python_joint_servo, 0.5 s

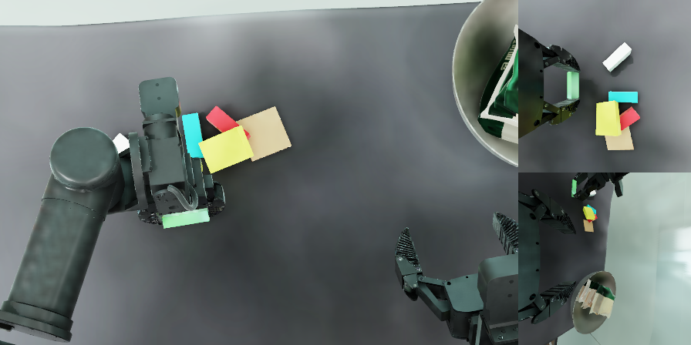R joints 59 -13 -4 -144 -9 25 -2, 268 -235 210, 81 9 -58, 13 -99 2, 105. L joints -18 9 -21 -71 101 67 85, 320 106 37, -13 -1 -99, 11 -99 0, 66. Camera 153 6 1215, 18 -1 -98, -5 -100 0
right.servo_j([1.032, -0.230, -0.063, -2.518, -0.160, 0.437, -0.031])
right.gripper.move(0.105)
left.servo_j([-0.323, 0.165, -0.373, -1.245, 1.765, 1.163, 1.476])
left.gripper.move(0.066)

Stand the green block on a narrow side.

left.servo_j([-0.724, 0.148, -0.506, -0.495, 1.960, 1.219, 1.322])
left.gripper.move(0.056)
